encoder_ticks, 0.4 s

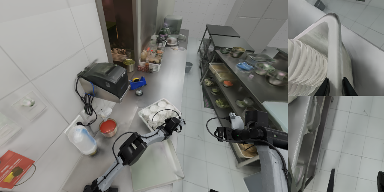R joints -13 76 98 -84 -7 -12, 272 -354 315, 47 1 -88, 0 -100 -1, 98. L joints -48 140 107 2 -22 35, 484 -143 97, 81 -35 -47, -59 -49 -65, 15. Camera -41 70 892, 70 4 -71, 7 -100 2
1896,2918,3166,1088,1971,1914,98,1499,3641,3270,2075,1801,2444,15

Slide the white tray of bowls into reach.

1896,2918,3166,1088,1971,1914,98,1473,3600,3208,2080,1863,2465,0
